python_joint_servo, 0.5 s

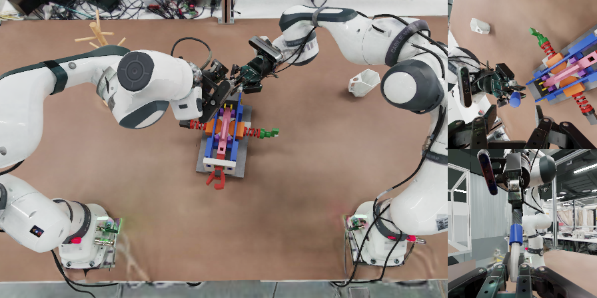R joints 11 45 21 -91 72 81 -133, 390 -2 292, -71 70 13, 70 71 0, 13. L joints -34 -15 -23 -137 7 158 72, 349 38 372, 43 -41 -80, -57 56 -60, 58. Camera -86 22 1039, 34 0 -94, -1 -100 0
right.servo_j([0.192, 0.791, 0.367, -1.581, 1.259, 1.414, -2.313])
right.gripper.move(0.013)
left.servo_j([-0.586, -0.267, -0.394, -2.384, 0.118, 2.764, 1.255])
left.gripper.move(0.058)

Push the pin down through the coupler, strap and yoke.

right.gripper.move(0.000)
left.servo_j([-0.548, -0.153, -0.415, -2.338, 0.228, 2.821, 1.177])
